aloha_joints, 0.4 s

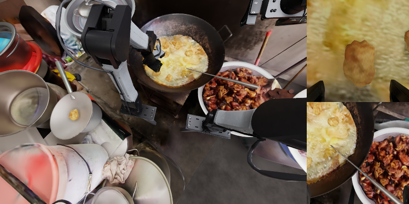R joints -7 79 97 -78 -7 -12, 304 -209 542, 50 6 -87, 12 -99 0, 98. L joints -2 104 49 -23 4 25, 321 171 213, 20 -7 -98, -45 -89 -3, 70. Camera -84 4 798, 26 19 -95, 24 -96 -12
[-0.031, 1.819, 0.848, -0.398, 0.063, 0.436, 0.72, -0.125, 1.378, 1.685, -1.364, -0.119, -0.205, 1.00]

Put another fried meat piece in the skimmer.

[-0.032, 1.975, 0.805, -0.215, 0.065, 0.435, 0.77, -0.125, 1.378, 1.685, -1.364, -0.119, -0.205, 1.00]
